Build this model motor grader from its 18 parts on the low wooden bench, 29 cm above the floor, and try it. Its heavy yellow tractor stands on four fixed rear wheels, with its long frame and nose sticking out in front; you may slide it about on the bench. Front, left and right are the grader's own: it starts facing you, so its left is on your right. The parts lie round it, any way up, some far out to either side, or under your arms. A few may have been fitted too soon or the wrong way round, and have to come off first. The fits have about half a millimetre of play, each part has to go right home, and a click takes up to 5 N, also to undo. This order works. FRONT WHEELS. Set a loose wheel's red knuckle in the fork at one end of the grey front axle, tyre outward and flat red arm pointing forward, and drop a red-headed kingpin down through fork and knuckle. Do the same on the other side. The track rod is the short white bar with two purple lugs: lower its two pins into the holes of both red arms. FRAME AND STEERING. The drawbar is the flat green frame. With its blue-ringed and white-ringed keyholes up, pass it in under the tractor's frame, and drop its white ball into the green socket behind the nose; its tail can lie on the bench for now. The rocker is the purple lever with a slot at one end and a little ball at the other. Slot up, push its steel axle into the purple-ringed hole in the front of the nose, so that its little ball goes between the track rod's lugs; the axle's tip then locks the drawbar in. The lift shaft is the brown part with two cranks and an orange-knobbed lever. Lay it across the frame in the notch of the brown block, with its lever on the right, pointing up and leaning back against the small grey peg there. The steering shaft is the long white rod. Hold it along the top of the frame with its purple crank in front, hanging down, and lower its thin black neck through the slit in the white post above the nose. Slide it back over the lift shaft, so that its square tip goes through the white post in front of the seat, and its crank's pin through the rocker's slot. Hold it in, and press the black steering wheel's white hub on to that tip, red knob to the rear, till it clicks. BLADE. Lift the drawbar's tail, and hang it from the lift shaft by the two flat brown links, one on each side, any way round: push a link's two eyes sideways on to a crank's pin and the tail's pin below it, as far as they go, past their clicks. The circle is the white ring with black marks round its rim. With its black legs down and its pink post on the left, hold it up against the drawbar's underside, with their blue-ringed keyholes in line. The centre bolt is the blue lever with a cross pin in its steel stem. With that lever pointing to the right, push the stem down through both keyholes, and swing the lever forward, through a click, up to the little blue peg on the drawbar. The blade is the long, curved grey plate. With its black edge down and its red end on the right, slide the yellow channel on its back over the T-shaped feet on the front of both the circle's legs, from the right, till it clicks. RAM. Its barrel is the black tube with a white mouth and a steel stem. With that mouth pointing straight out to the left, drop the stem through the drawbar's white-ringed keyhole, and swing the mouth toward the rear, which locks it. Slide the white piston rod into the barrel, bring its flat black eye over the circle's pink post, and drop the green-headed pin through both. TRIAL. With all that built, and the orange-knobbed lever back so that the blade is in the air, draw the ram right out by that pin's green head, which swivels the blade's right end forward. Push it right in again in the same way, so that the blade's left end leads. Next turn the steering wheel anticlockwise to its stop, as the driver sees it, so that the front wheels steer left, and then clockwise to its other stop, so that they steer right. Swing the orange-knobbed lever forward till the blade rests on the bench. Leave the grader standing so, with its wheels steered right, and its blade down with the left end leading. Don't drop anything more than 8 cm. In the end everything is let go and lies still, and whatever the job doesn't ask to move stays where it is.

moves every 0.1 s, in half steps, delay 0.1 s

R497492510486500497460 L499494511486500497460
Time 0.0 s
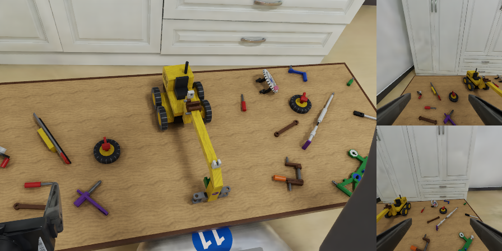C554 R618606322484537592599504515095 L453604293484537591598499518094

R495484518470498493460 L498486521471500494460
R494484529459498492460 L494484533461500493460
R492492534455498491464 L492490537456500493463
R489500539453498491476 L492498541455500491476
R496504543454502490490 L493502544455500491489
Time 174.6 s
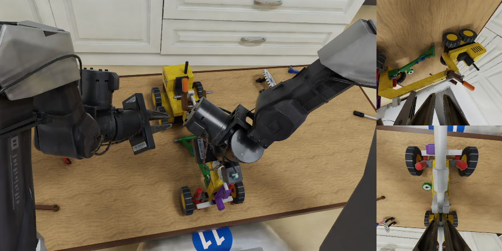C554 R529644338488586550404502473011 L506634346574547547470460587015

R497498496
R497498496
R497498496
R497498496
R497498496
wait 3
R497500505
R496500512
R497500510
R496500512501500503490
R495500513
R495500518
R495500518
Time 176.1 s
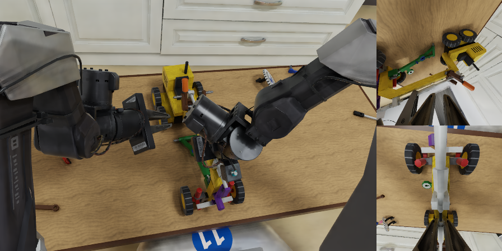C554 R528644340488586550404502473011 L506634346574547547470460587015

R496500512
R498500504
hold
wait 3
R499500506501500498490
R499500511505500496490
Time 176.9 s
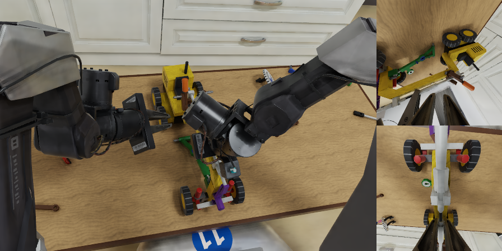C554 R528644341488586550404502472011 L506634346574547547470460587015

R498502513505500496490
R500502513505500498490
R500502509
R499502506502500501490
R499500502499502502490
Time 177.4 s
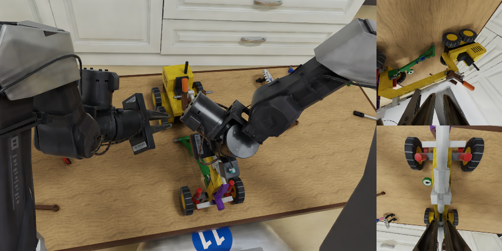C554 R528644341489585551404505472011 L506634346574547547470460587015

R497498496496502503490
R497498496
R497498496
R496496498
R496498498
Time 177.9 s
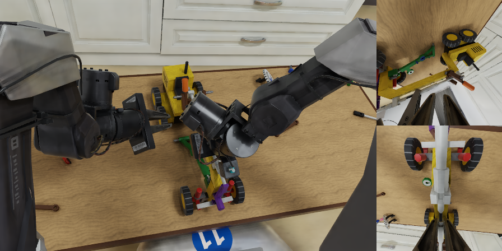C554 R528644341489586551404504473011 L506634346574547547470460587015

hold
R496498498
hold
L471494499500500504510
L445488497502500510510
L428498517503498515507
L426510539505498521500
L427524546502496521500
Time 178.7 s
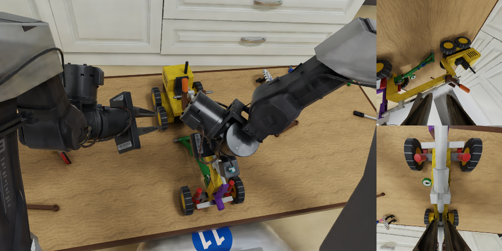C554 R528644341489586550404504473011 L497634347572552546476457587024

L453518530501496512500
L453520525498498513500
L445526528499500520500
L431528539501498521500
L451520526500498513500
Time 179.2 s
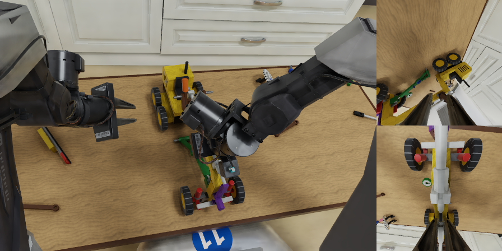C554 R528644341489586550404504473011 L485639354563562547483452586024

L449520521498500513500
L437520522498502517500
L423522528497500519500
L418522523497502519500
L417522518495502518500
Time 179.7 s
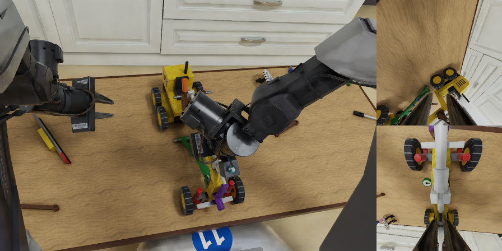C554 R528644341489586550404504473011 L473644359557569545491451587024

L415522517495502518500
L415520513495502518500
L416520506494502517500
L416520502494502515500
L415520499493504514500
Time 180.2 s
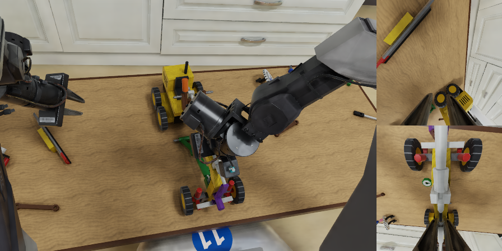C554 R528644341489586550404504473011 L453648362547579539505453588024

L413520494493504514500
L414520492494504512500
L416520484493504510500
L416520479493504510500
L415520477493504510500
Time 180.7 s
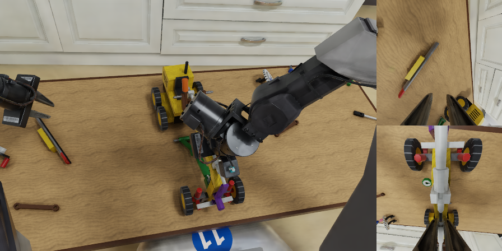C554 R528644341489586550404504473011 L435652360541585533516458589024

L417520473491504509500
L419520470491504509500
L421522466492504507500
L423520463493506505500
L426518460491506504500
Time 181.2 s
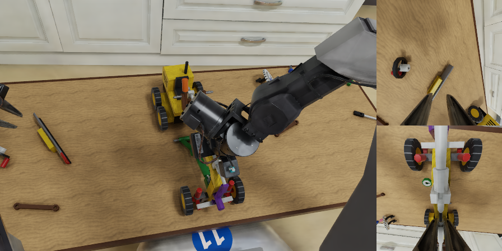C554 R528644341489586550404504473011 L420655355537589526525463590024

L434516462492502503500
L450514470495500502500
L465518473496502503500
L472518476
L477518479496502500500
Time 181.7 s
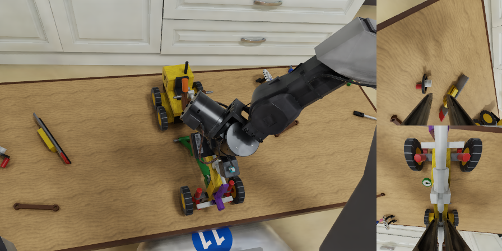C554 R528644341489586550404504473011 L406659347536591520531468589024

L481514481
L483514485
L485512486498502499500
L486510488
L488510489
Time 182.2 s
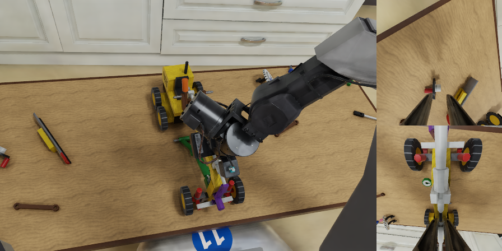C554 R528644341489586550404504473011 L403662344536591518533469589024

L489508487497500501500
L489506490
L494502495
L496500498
hold
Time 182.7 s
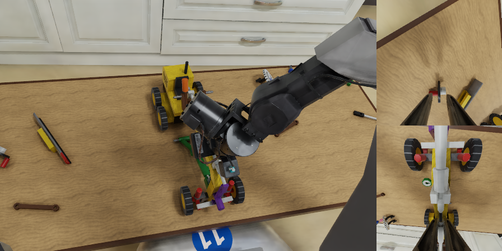C554 R528644341489586550404504473011 L401663342536592517534470589024

hold
hold
hold
L504514500
L510524503
L516528504
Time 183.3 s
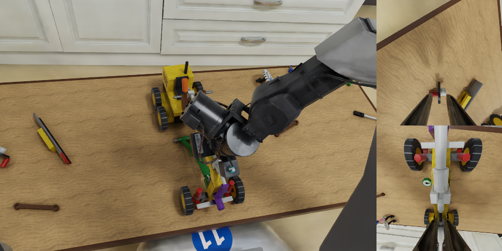C554 R528644341489586550404504473011 L401664342535592518534470589024

L518526505
L516518504
L513516505
L512514504
L512516504
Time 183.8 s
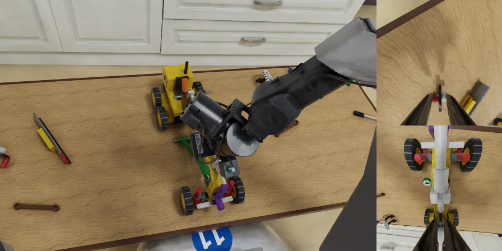C554 R528644341489586550404504473011 L403668343535592517533470589024

L512518504
L512514504
L510510503
L508506502500500500476
L506504501500500500476
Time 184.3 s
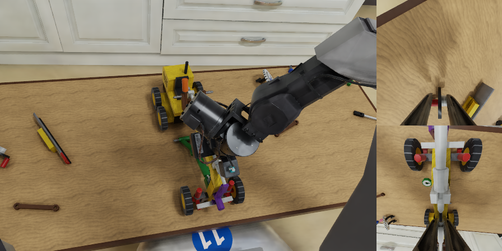C554 R528644341489586550404504473011 L404671343535592517533470589019

L506502501500500500487
L505500503
L505500503
L505500503
L504502502
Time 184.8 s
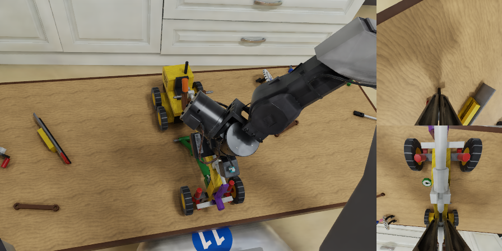C554 R528644341489586550404504473011 L404671343535592517533470590004

hold
hold
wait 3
R502500501500500500514 L509474514506504501496
R500500500500500500512 L519448525512508499496
R500498500500500500509 L518448527512508499496
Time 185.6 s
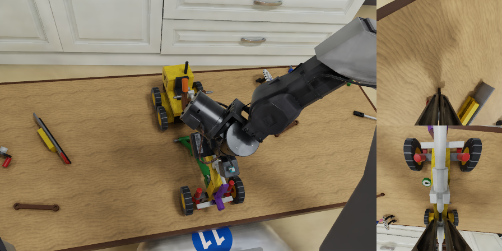C554 R528644341489586550404503473017 L405670344536592518534469589004

R504494497 L525454540518510500496
R504488497 L538464549525514499496
R503488495 L542472546525514499496
R501476489498502504500 L546470546525516499496
R499466484496504507500 L551470549526516498496
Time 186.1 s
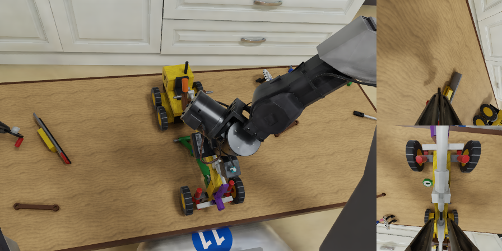C554 R528643340489586549404504473022 L413662354538587530542455579004

R496466487496502507500 L546474542521514498496
R491472495491508513540 L550472539521516498496
R490478502485514520540 L554470539526518498496
R494482508489512517529 L548472534521514498496
R493484514489514517509 L552468529522516496496
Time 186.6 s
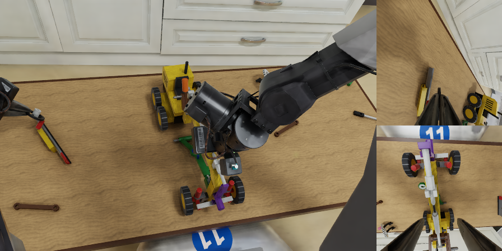C554 R526638338484588544403493478054 L423657363544580540549441564004

R490486515485516521500 L558464532525518495496
R492488516488514519500 L550468526522514496496
R493486519489514517500 L553466525522516496496
R492486516485516520500 L558462523523518494496
R492488516489514517500 L553466520521516495496
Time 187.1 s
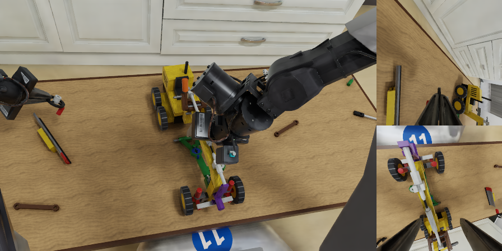C554 R523635339473590535404475492063 L436650370553569549553428544004

R492484520488514519500 L555462515522516496496
R490484520485514521500 L561458513525518495496
R494484521489512517500 L554462510521516495496
R494482521489514517500 L554460508521516495496
R490478520485514521500 L560456506523518494496
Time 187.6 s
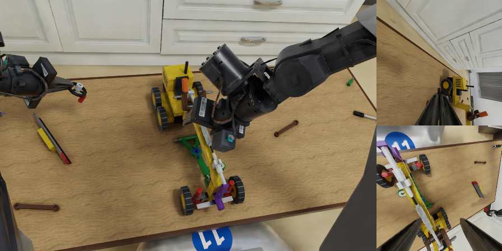C554 R521632342463589527409460505063 L449642374563557552554419523004

R492480520488512519500 L555460503521516495496
R494476524488514519500 L554458501521516495496
R491474522485514521500 L558454496523518494496
R494476521489512517500 L552458495521518495496
R494474524489512517500 L554456492521518495496
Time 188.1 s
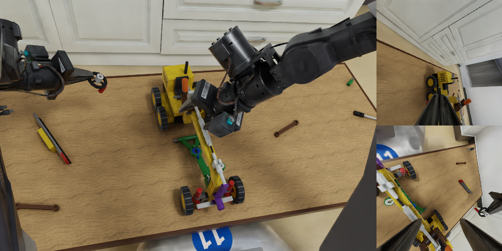C554 R517628345450584520418447520063 L462633374573545552552414501004

R493472523486512522500 L557452489523518494496
R494474524488510519500 L551458488520516492496
R498474526488510519500 L551456484520518492496
R494470524485512521500 L553454480522520493496
R497474523488512519500 L548458482519516494496
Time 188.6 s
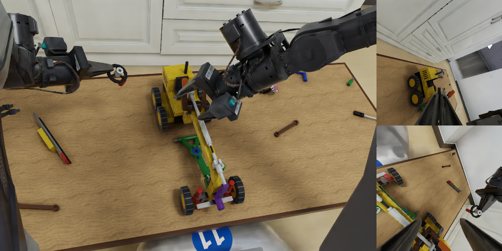C554 R515622348438577514430437533063 L474623372582532548546413480004

R496472525488510519500 L548456477522516493496
R494468524485510521500 L551452470522520491496
R497474523488510519500 L543458473517518493496
R494470529486510522500 L526470484513510497496
R490464529482510527500 L516480490510506498496
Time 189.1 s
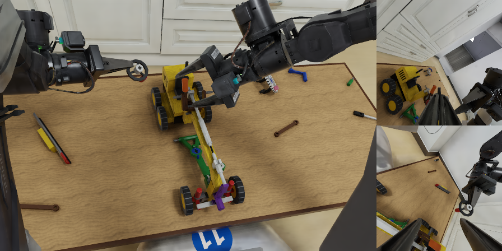C554 R512615353425566510445431546063 L485614366589520540537416461004

R492466534481512528500 L508490493505504498496
R491468536481512528500 L504496497
R492476534479510528500
R491480531478508529500
R490488533478506529500
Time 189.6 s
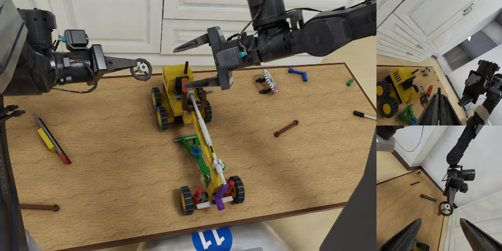C554 R508605359411545505468429563063 L487613365590519539535417457004

R490494533479506528500
R486508531477506527500
R484516528477504527500
R481538519477502527500
R480552517477500527500
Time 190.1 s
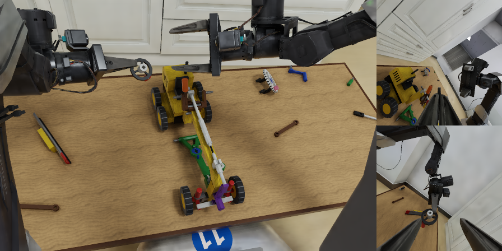C554 R504601365402522503488435575063 L487613365591518538535417457004

R484566505476496524500
R491570500477496519500
R495560497483498511500
R491546495489498508500
R486530493492496507500
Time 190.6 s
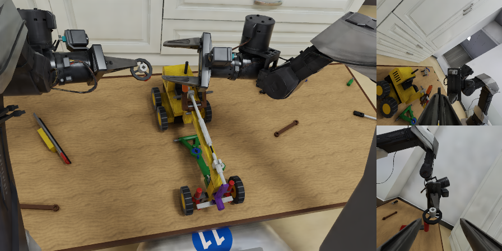C554 R500610366400499498499448586063 L487613365591518538535417457004

R484522492493496505500
R486520493493496505500
R487516491495496506500
R487514491495498506500
R485514490495498504500
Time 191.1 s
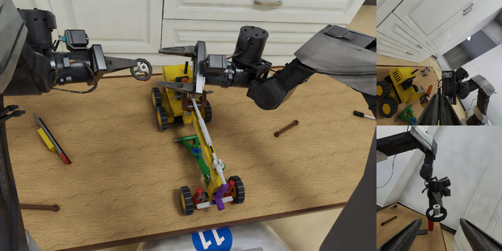C554 R498614365400493497500453588063 L487613365591518538535417457004

R488512492496498503500
R494508495
R497502496
hold
hold
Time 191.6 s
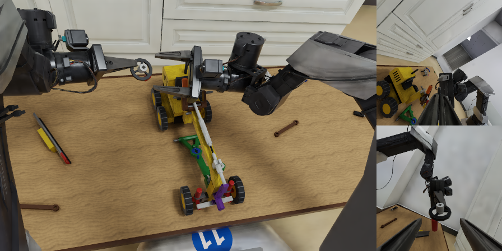C554 R496616364400491496500455589063 L487613365591518538535417457004

hold
R485498499
R476498499499502502500
R473502495497504501500
R475506492
R483504494
R486502497
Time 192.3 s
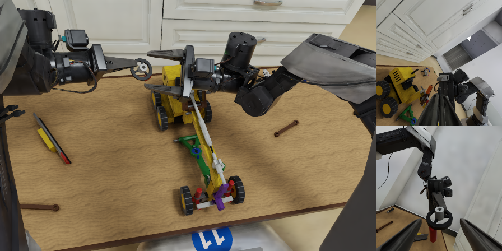C554 R492615364401490498502455589063 L487613365591518538535417457004

R487502500
R485502499
R485504499501502498500
R487504498
R492504498
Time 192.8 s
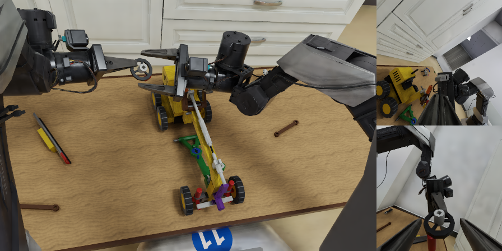C554 R489615364400490498503455589063 L487613365591518538535417457004

R496502498500500500460
R500502500500500500460
R500504500501500498460
R500504500501500498460
R500502500500500500460
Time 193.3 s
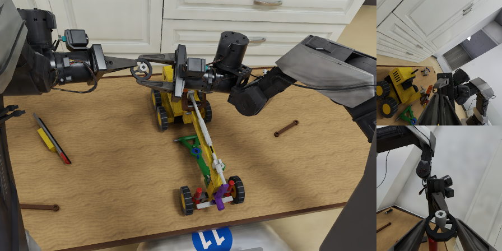C554 R488615364400490498503455589045 L487613365591518538535417457004

R500502500500500500460
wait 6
L500500500500500500514
L500500500500500500512
L498500499500500500509
hold
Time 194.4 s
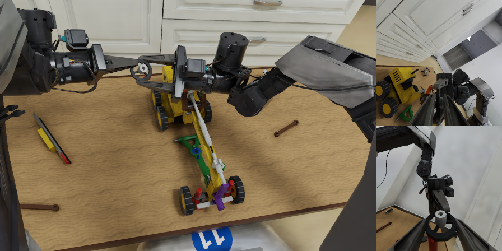C554 R488615364400491498502455589045 L487613365591518538535417457015

L487498495499498502500
L475496492
L476496494
L478496495
L480496494
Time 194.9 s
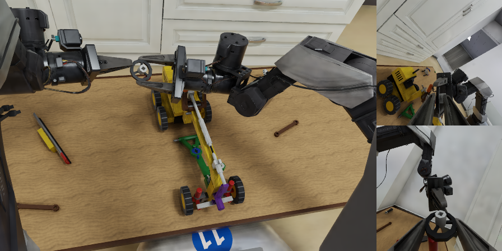C554 R488615364400491498502455589045 L484612364590519538535417457015

L478496495
L479496496
L481496497
L481496497
L483496498
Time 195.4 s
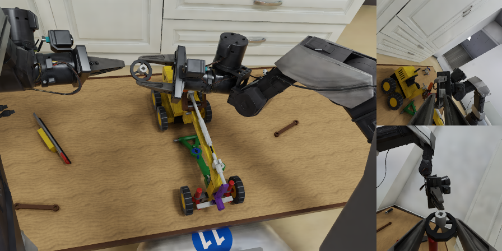C554 R488615364400491498502455589045 L480611362590519538535417458015

L487498500
L493498501
hold
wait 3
R501472507506502496490
R502442514512502495490
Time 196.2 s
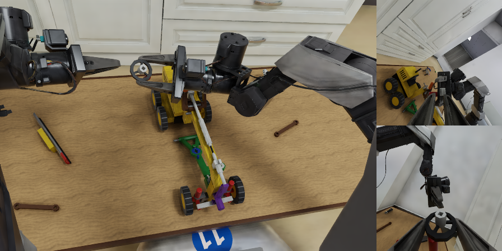C554 R488616364400492498502455589045 L479611362590519539536417458015

R502436514512502499490
R507442526521506498490
R509464534531506489490
R514472539533506483490 L492502498
R517468540535506484490 L485502494498500504500
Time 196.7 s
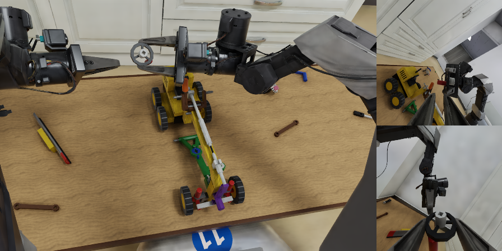C554 R488607368400500499499439579045 L478611362590519539536417458015

R521472538535504484490 L507520504491496518510
R523476534535502484490 L535536516484492530510
R526486532534500482490 L564536515484494535507
R527494530534500482490 L577532512487496534500
R519496521519502489490 L559512503494500517500
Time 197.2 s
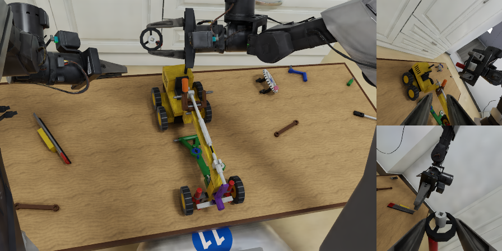C554 R493604375401516502488418556045 L482619365580543542557424470025

R519506519519500489490 L562510502495500518500
R525520517528496485490 L563522508494494529500
R531536523531494480490 L580520505497492532500
R533546524531494480490 L584518503500492531500
R535556525531492480490 L583520496501490532500
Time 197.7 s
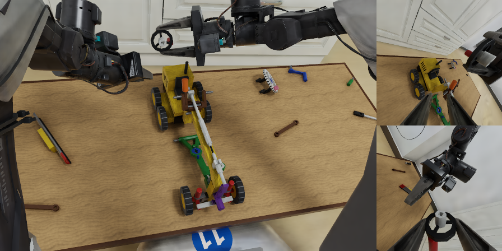C554 R499608379404527504476409534045 L493625367562564546577440480025

R536566521529490479490 L581526492504488531500
R537574519526490480490 L579524487506488528500
R536578516523490481490 L574528482506490523500
R528562512514494485490 L559522481505494516500
R531566509514492485490 L556522479505492516500
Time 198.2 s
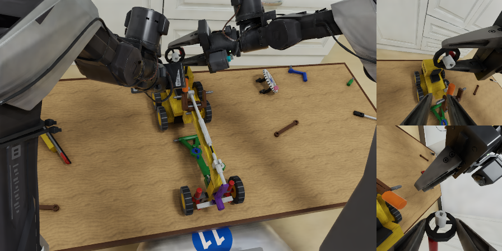C554 R506621382409541504460409506045 L506629368536574558592463490025

R534570508522488484490 L554524478510486521500
R529560508514490487490 L552522477508492515500
R527566505508492488490 L556528466509492514500
R525574504512490490490 L550528463513484518500
R521560504508494493490 L549526462509492514500
